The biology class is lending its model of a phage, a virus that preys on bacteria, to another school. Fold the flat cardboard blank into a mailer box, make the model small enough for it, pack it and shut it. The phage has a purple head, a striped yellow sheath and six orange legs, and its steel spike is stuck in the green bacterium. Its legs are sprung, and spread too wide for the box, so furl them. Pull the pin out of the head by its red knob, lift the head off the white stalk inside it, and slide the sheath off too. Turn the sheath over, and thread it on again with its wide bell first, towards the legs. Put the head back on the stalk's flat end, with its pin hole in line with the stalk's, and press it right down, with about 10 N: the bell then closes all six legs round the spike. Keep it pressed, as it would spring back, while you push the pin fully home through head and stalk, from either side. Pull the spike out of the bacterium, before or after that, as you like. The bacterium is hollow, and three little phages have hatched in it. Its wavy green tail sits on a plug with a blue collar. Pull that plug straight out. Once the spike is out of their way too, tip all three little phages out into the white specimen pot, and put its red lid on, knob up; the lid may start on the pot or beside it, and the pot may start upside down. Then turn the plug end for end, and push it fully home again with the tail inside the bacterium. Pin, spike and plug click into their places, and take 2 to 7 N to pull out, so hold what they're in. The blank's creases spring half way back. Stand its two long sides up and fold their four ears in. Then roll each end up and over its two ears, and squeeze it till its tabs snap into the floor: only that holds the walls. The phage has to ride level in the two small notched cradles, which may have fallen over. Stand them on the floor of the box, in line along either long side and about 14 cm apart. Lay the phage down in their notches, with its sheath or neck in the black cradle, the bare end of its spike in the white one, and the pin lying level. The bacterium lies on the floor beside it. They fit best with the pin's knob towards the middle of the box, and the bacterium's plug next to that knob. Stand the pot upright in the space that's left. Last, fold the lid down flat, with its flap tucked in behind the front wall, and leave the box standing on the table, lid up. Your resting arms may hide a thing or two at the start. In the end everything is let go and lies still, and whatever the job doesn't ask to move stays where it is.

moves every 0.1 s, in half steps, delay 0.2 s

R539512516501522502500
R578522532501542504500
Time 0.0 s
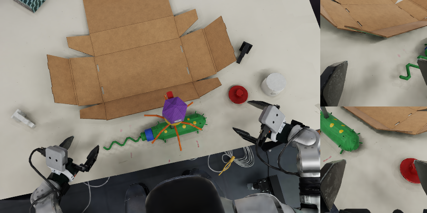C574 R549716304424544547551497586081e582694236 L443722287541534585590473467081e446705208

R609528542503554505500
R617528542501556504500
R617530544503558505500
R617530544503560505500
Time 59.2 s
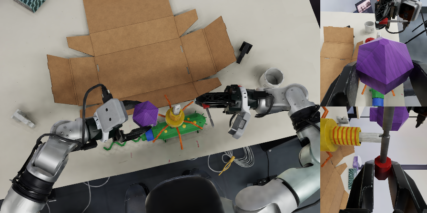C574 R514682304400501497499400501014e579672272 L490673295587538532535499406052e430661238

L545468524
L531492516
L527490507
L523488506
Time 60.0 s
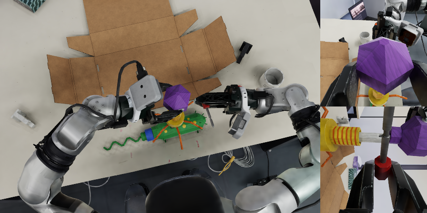C574 R514682304400501497499400501014e579672272 L505667301588540527531496405052e438660255

L522486503505502497490
L520486503505502497490
L514484502505502495490
L510484501503502495490
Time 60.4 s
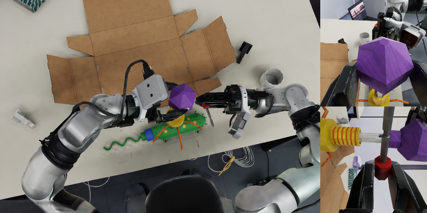C574 R514682304400501497499400501014e579672272 L508668301588540527531497405052e439660256

L508484500
L508484500
L506484500
L506484500
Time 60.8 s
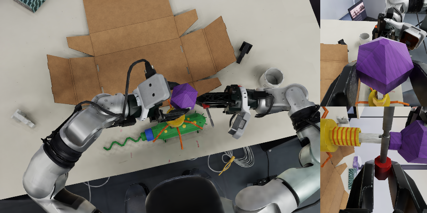C574 R514682304400501497499400501014e579672272 L508668302588540527531497405052e440660257

L506484500
L504486499
L502492499
hold
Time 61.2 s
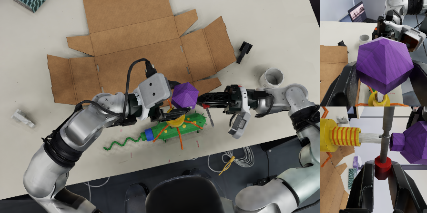C574 R514682304400501497499400501014e579672272 L509667302588538527530497405052e440660257

hold
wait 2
L488504499501498504490
L478506498500498506490
L482508498500498506490
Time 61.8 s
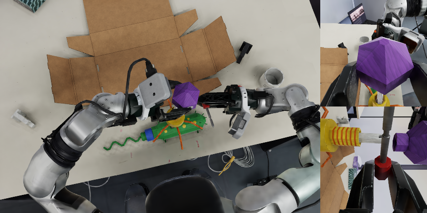C574 R514682304400501497499400501014e579672272 L509666302589537527530497405052e440660257

L490510498
L496518499
L496524501
L495528503
